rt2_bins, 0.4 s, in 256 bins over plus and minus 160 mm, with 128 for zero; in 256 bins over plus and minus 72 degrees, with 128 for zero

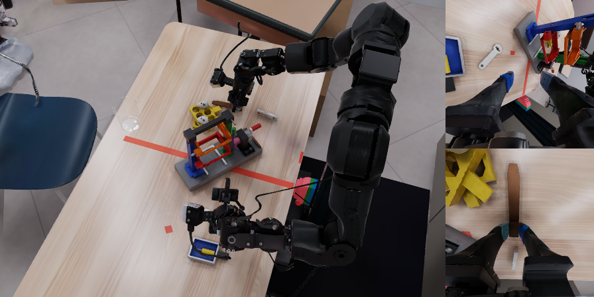R 322 -218 19, 11 2 -99, 1 -100 -1, 16. L 257 173 131, 38 -63 -67, 12 -69 72, 45. Camera 99 646 1151, 16 -52 -84, -95 -30 0

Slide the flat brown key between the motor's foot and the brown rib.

0 86 143 151 127 128 116 255 128 128 128 128 128 128 130
